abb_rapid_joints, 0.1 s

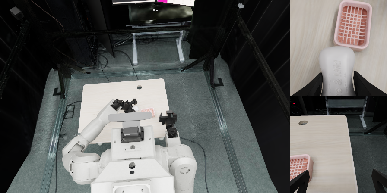R joints 31 -4 -4 125 -5 -26 1, 444 -249 131, 93 1 -37, 0 -100 -1, 89. L joints 22 34 -43 -103 -1 49 52, 516 21 98, 15 -55 -82, -96 -28 0, 44. Camera -147 -49 1407, 51 -3 -86, -8 -100 -1
T_ROB_R: MoveAbsJ [31.3,-3.6,-3.7,125.3,-5.2,-26.1,1.2], vmax, fine, tool0;
T_ROB_R: g_MoveTo 88.9;
T_ROB_L: MoveAbsJ [21.8,34.0,-42.9,-102.7,-1.3,48.7,51.7], vmax, fine, tool0;
T_ROB_L: g_MoveTo 44.5;

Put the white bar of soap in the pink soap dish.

T_ROB_L: MoveAbsJ [24.1,31.6,-45.4,-101.5,-2.5,49.0,52.5], vmax, fine, tool0;
T_ROB_L: g_MoveTo 0.0;
